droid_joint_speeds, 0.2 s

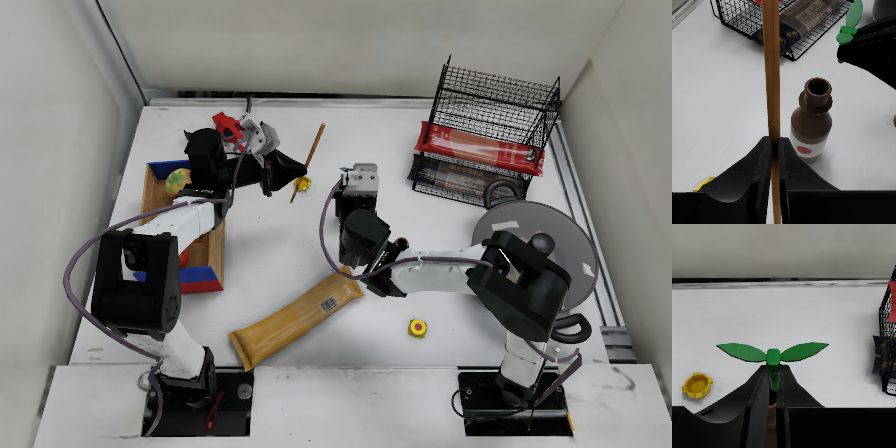R joints 57 106 56 57 58 -5, 376 3 196, 100 -2 5, -2 -100 0, 7. L joints -6 95 55 29 62 11, 401 113 193, 37 -93 -9, -93 -37 1, 6. Camera -155 46 951, 49 -1 -87, 0 -100 1

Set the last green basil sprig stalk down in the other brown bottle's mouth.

[-0.06, 0.09, 0.05, 0.02, -0.05, 0.01, 1.00, 0.00, 0.00, 0.00, 0.00, 0.00, 0.00, 1.00]
